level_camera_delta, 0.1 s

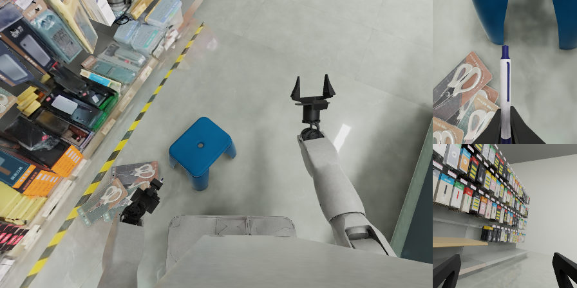R 338 630 474, -7 -54 84, 99 -14 -1, 89. L -273 940 124, 11 83 54, 81 24 -53, 9. Base. Camera 1156, 0 94 34, 100 0 0

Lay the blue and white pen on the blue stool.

R500500500500500500500 L509490515501504501493 B500500500
